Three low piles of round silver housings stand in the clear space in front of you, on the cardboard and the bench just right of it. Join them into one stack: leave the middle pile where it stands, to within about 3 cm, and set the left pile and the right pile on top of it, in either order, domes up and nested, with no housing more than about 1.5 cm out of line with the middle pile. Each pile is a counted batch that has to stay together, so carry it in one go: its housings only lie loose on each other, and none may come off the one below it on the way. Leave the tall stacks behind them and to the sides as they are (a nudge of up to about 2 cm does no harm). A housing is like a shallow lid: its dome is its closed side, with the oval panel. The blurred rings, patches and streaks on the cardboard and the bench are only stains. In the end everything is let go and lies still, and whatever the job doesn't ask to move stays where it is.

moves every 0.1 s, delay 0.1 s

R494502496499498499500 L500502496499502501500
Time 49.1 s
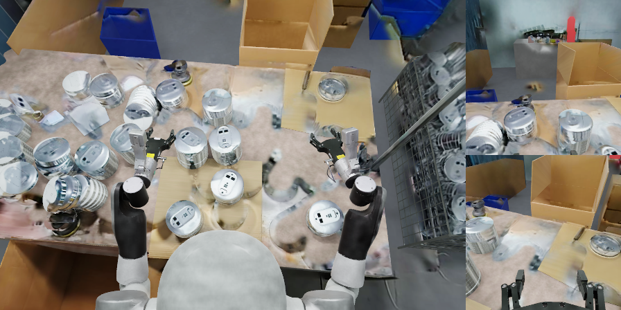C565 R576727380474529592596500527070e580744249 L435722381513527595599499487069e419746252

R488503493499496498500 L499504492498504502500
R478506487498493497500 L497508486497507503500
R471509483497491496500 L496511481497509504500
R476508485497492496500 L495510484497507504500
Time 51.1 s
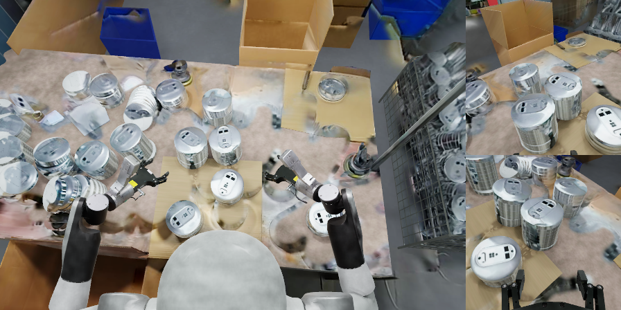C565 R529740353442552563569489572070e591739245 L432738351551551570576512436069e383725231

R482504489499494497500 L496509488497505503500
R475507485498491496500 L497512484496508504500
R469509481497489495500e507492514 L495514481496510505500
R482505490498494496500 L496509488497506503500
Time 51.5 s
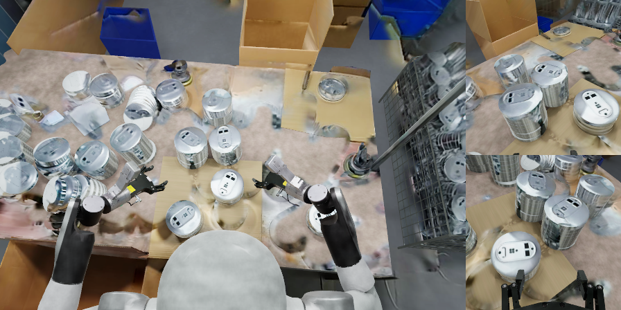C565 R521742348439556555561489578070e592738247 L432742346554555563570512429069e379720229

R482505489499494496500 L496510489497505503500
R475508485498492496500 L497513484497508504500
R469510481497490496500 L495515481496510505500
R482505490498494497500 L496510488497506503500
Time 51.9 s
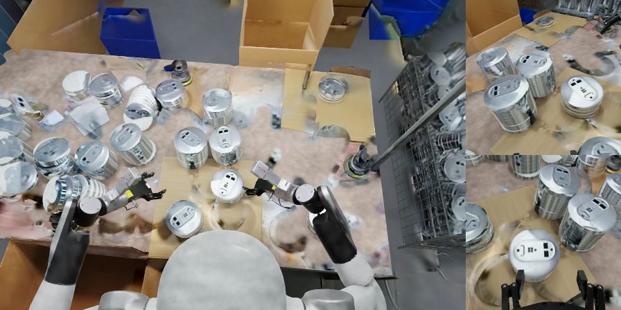C565 R510746342436562545550489586070e593735252 L431747339559561553559512420069e375714228

R482506490498494497500 L496510489497506503500
R476510486498492496500 L497513485496508503500
R469512482497489496500 L496516482496509504500
R481506489498494498500 L498511488497506503500
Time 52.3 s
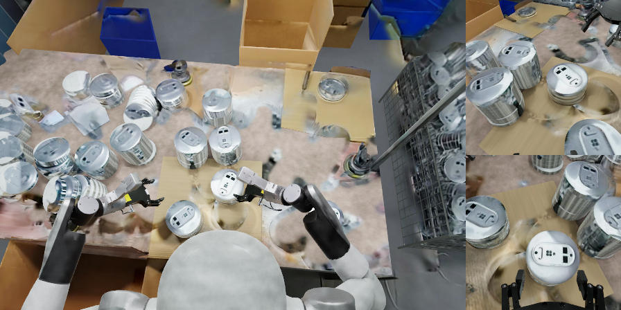C565 R501749336435567536540490591070e592735258 L429751333561566544549511414069e373710228

R482507491499494497500 L498511488497506503500
R476512486498492496500 L497514485496509504500
R470515482497490495500 L496517483496510504500
R482508490498494497500 L497510490498506503500
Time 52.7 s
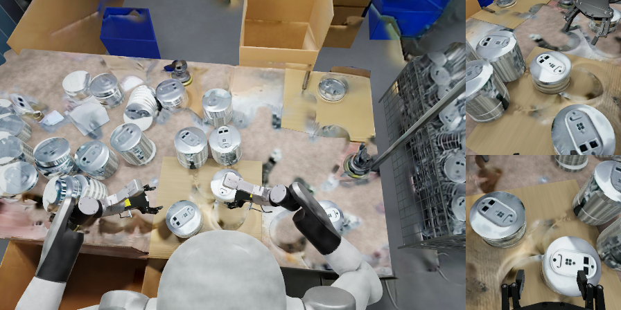C565 R492754331435571527529491595070e589734263 L428756327562571534539509408069e371706229

R482509491498493498500 L498510491497506503500e493485506
R478515487497492496500 L498515486496509504500e492481509
R472518483497490495500 L496517485496510505500
R482509490499494497500 L497510491498506503500
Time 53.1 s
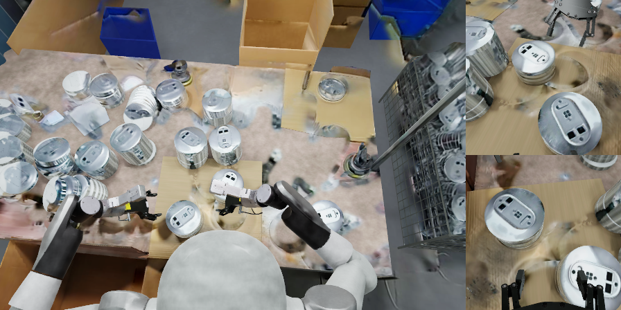C565 R483759326437575517518494598070e585733269 L428761322562575523528507404069e369701231

R483511491499494498500 L498510492498506502500
R480516489498492497500 L498514489497508503500e496490510
R478518487497491496500e486496517 L498515490497508504500e496490511
R483513491498493497500 L496511493498506504500
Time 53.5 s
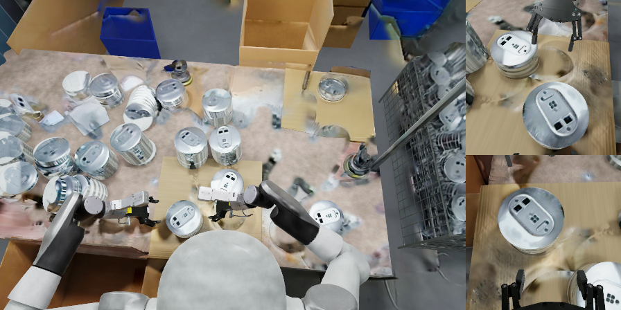C565 R475765321439578508508496600070e580733274 L427767318561578514517504402069e368699234

R488511494499495498500 L498508495498505502500
R490510494499496498500 L499507496498504501500
R492509495499496498500 L500506498499503501500e499497506
R493507496499497499500 L500505498499502501500e498493506
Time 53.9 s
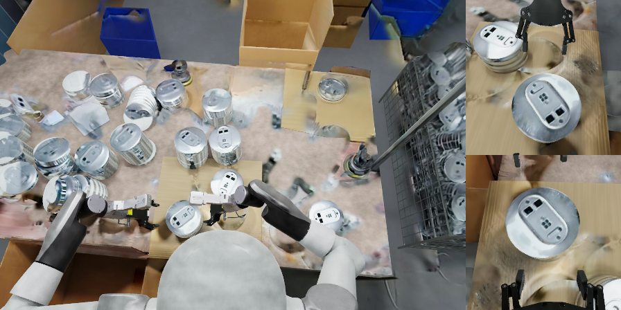C565 R470770318441581502500498600070e576732278 L426771315559580507510502401069e368699236

R494506497499498499500 L498504498499502502500
R495505497499498499500 L499504499500502501500
R495505498500498499500 L499504499500502501500
R495506498500498499500 L500504498499502501500
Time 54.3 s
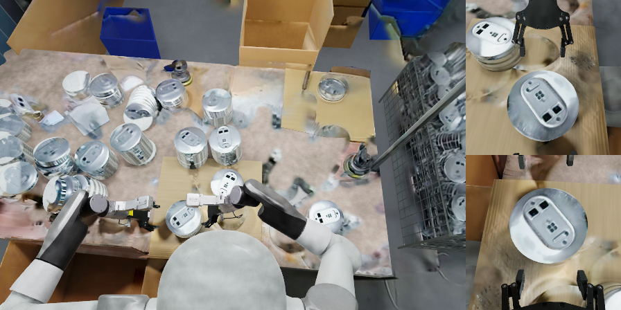C565 R468772317442581499497500600070e574732280 L426772314558582505507501400069e368698238

R495505497499498499500 L500503498e499495505
R498502498 Le498493504
R499500500 L498500500
hold
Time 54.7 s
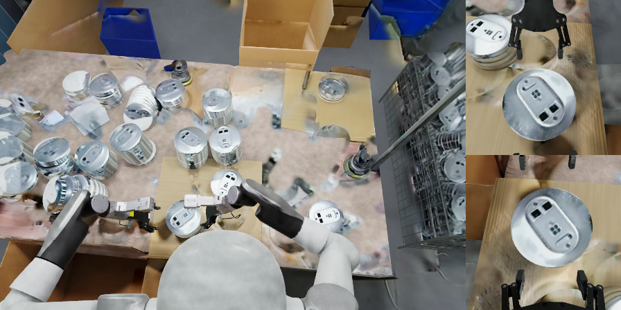C565 R467773316443582497495500600070e573732281 L426774313557582503505500400069e368697239

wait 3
R500506499501500499500 L501505502500501501500
R500511499501501498500 L502510503500502502500
R500523498500503496500 L505522505500503503500
R500533497499504495500 L506531507500504504500
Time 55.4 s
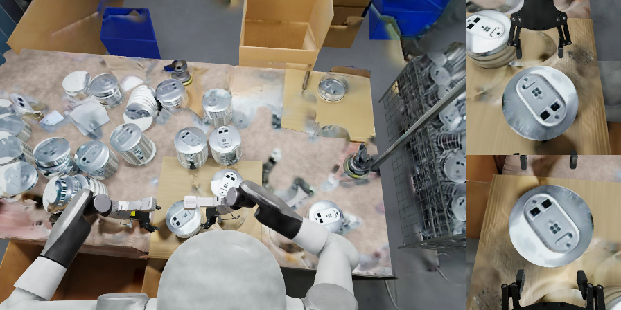C565 R467776317444583499497499600070e572732280 L426777314555584502503501400069e368700240

R500524496499503497500 L507521504499503502500e505511513
R499521497499503497500 L506518504500503502500e504506513
R499524499500503496500 L501522505500503504500
R499525497500502496500 L506524503500502503500
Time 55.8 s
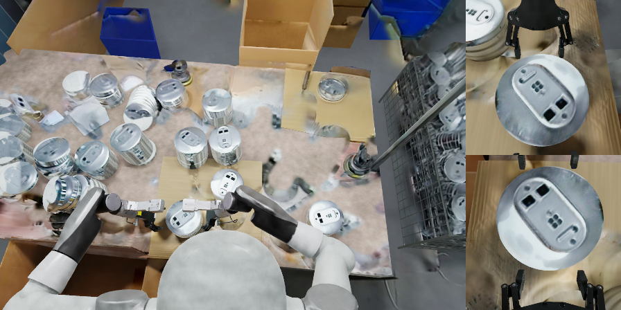C565 R467786316449586501501500600070e570735278 L427787316550586500499500400069e371706245

R500519497500502497500 L505518502500502502500
R499515498 L503514501
R499513498 L502512501e501500507
R499512499 L502511501e500497507
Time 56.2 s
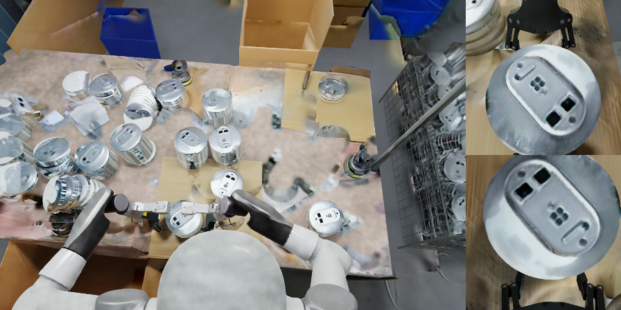C565 R466794316452588502503499600070e567737276 L429794317548587499496500400069e374710247

R500510499 L500509501
R500507499 L500505501
R499506499 L501505500
R499507500 L501507500
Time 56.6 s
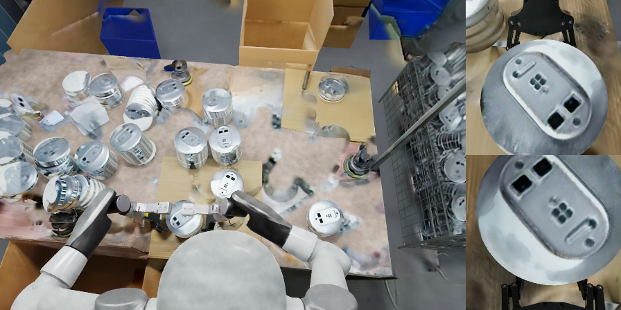C565 R466797316452588502503500600070e567738275 L429797317548588498496500400069e374710249

R499505499 L501505500
R500505499 L501505499
R500505500 L501506499e499496504
R500504500 L501504499e499496504
